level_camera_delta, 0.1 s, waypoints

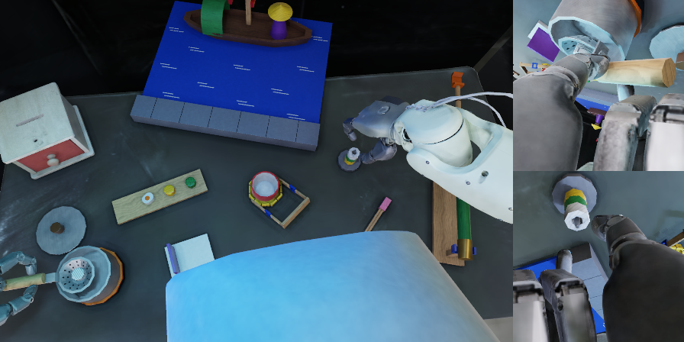R 222 704 330, 0 100 0, 29 0 -96, 34, tips -44 -74 199, -40 -115 198, -20 -77 98, -1 -80 91, 17 -86 81. L -402 675 51, 39 91 17, -32 -4 95, 16, tips -43 85 193, -42 110 193, -20 75 101, 0 78 94, 18 84 83. Camera 791, 0 93 36, 100 0 0

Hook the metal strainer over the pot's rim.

R500500500499500499502t501499500i500501500m500500500 L496512500501502500484t500500500i500500500
